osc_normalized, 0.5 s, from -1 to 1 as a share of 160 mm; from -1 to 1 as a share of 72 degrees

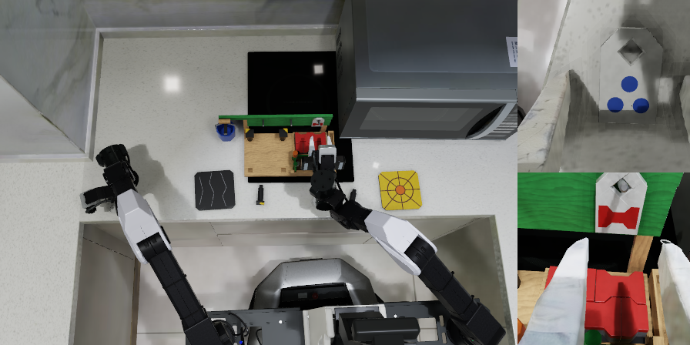R 508 39 111, 98 -1 -18, -1 -100 2, 40. L 372 610 11, -11 37 -92, 96 29 1, 58. Camera 59 219 1336, 28 -1 -96, -3 -100 0

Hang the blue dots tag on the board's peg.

[0.000, 0.000, 0.000, 0.000, 0.000, 0.000, 0.19, -0.002, 0.001, -0.005, 0.003, -0.003, 0.001, 1.00]
